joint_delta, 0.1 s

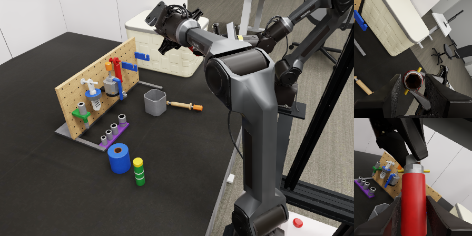R joints 21 65 -14 -6 -44 -29, 303 -183 261, 91 41 -3, 36 -77 53, 38. L joints -38 109 -99 -54 44 17, 331 -131 314, 16 -87 -47, -57 -47 68, 37. Camera 50 620 639, 29 -71 -64, -93 -38 1

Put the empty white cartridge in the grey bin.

R500500500500500500462 L502500498502499495463
